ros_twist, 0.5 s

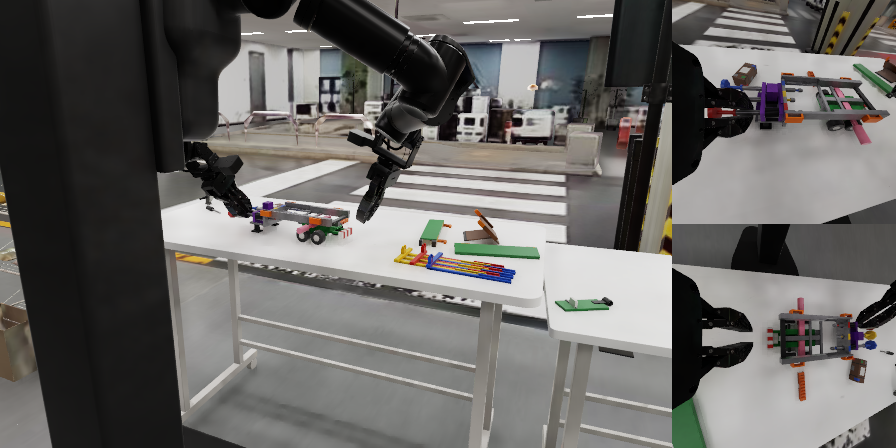R 447 -219 85, 5 41 -91, 99 -13 0, 19. L 453 159 56, 53 -31 -79, -81 8 -58, 11. Camera -728 -628 412, 89 37 -27, 39 -92 0

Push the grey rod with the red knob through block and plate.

right_twist: {linear: {x: 0.000, y: 0.000, z: 0.000}, angular: {x: 0.00, y: 0.00, z: 0.00}}
right_gripper: {position: 0.020}
left_twist: {linear: {x: 0.000, y: -0.003, z: -0.001}, angular: {x: 0.00, y: 0.00, z: 0.02}}
left_gripper: {position: 0.032}
